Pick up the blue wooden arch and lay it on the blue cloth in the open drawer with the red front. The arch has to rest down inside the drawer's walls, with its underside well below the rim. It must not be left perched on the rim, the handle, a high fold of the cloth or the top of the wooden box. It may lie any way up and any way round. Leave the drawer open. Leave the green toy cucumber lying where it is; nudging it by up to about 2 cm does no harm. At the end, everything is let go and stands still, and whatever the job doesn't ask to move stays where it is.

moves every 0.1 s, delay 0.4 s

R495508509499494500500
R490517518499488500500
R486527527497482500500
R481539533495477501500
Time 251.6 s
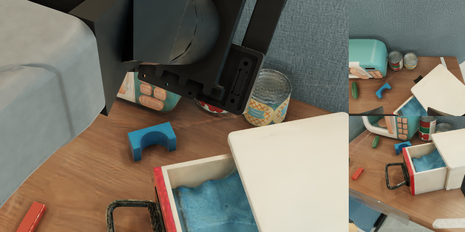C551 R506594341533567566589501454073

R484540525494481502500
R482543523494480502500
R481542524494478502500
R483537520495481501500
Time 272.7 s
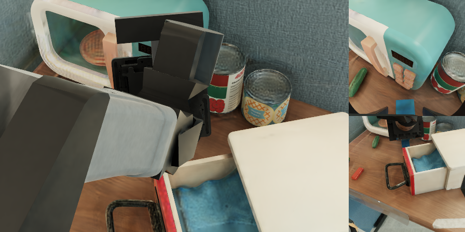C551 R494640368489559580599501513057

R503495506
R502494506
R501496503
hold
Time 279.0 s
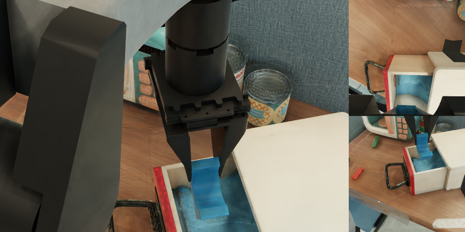C551 R506621332499600494598502521026

hold
hold
R500502500
R502504501
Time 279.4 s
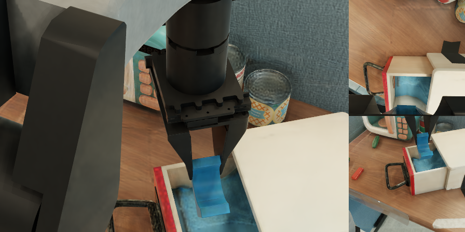C551 R506621333500600495598501521026

R503507501500501500490
R504508502
R504508501
R503509501
R502511501
R501512501
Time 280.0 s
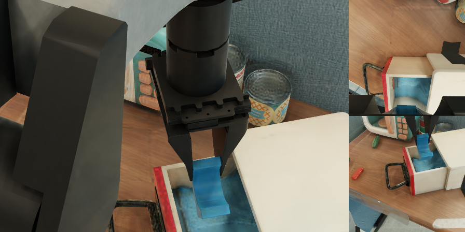C551 R507622333500600495598501521026

R501513501
R502513501
R502512501
R502512502
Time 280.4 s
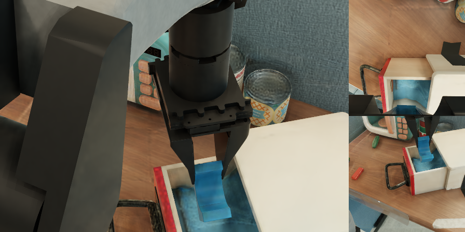C551 R507624333500600495598501521026

R502512501
R502513501
R501511501
R502511501
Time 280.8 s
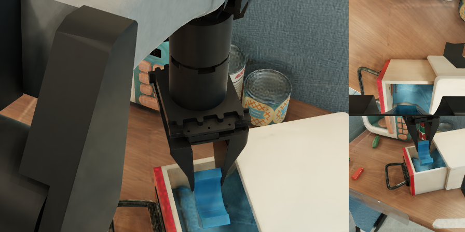C551 R507627333500600495598501521026

R502511502
R502512501
R501509501
R501509501
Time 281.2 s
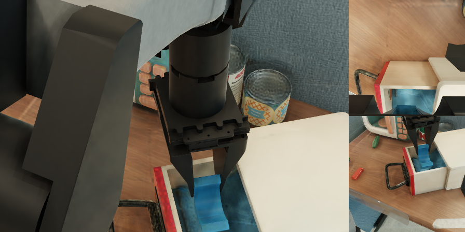C551 R507630333500600495598501521026

R501510501
R501512500
R501510500
R501507501
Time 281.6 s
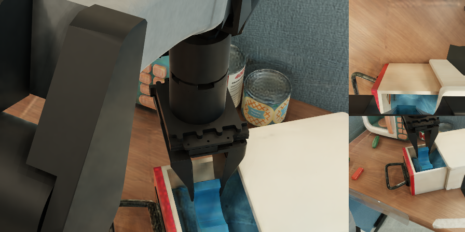C551 R507632333500600495598501521026

R502504501
R501503501
R501503500
R501503500
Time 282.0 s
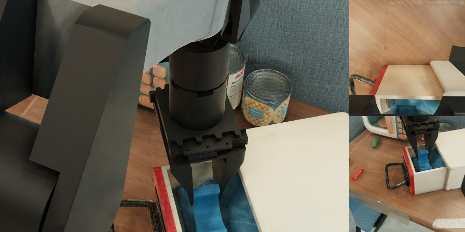C551 R507635333500600495598501521026

hold
hold
hold
hold
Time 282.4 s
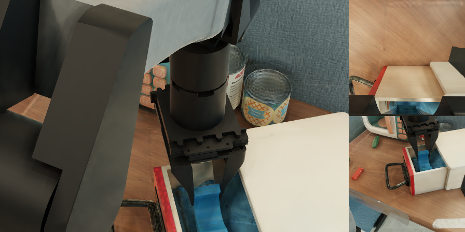C551 R507635333500600495598501521026

R500499500500501500515
R500499500500501500515
R500497500500501500514
R500495500
R500479500
R500464500
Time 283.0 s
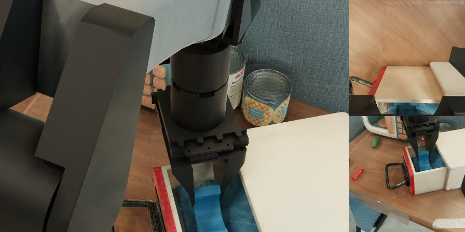C551 R507636333500600495598501520033

R500444501
R498432498
R495448493
R493469487496500502500
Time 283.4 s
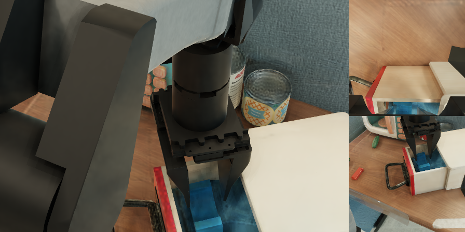C551 R508635333500600495598501520039

R491488483494500503500
R492491485495500502500
R494492490497500501500
R495492492
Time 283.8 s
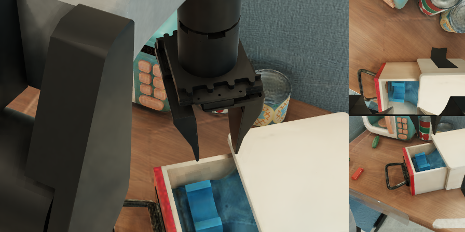C551 R510619338502600500598498520039

R496493494
R497493497
R498494499
R499494501
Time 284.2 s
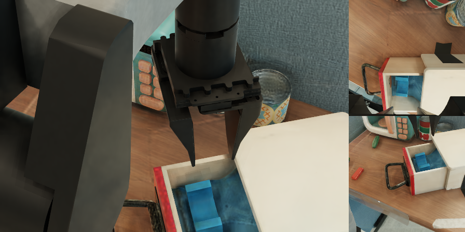C551 R509618335501600497598500520039

R500495502
R500495502
R500496502
R500497502
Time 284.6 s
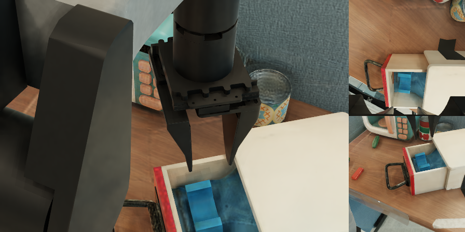C551 R508618333499600493598502520039

R501499502
R501500502
hold
hold
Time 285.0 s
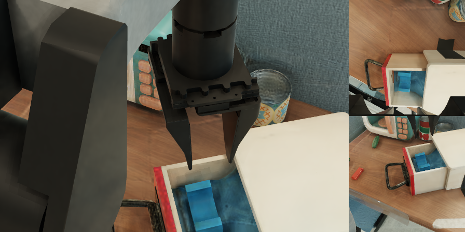C551 R508616333500600495598501520039

hold
hold
hold
hold
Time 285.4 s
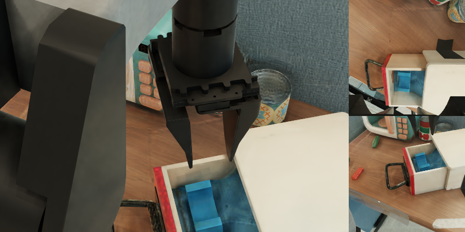C551 R508616333500600495598501520039

hold
hold
hold
hold
